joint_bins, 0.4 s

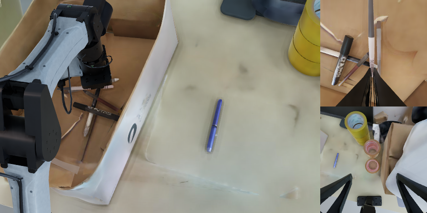R joints -13 76 99 -84 -7 -11, 274 -352 310, 50 1 -87, 0 -100 -1, 98. L joints -9 132 111 -71 -6 -113, 434 263 34, -3 11 -99, 97 26 0, 7. Camera 0 -1 855, 41 12 -90, 5 -99 -11

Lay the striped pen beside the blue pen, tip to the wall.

128 128 128 128 128 128 255 128 128 143 113 128 128 0
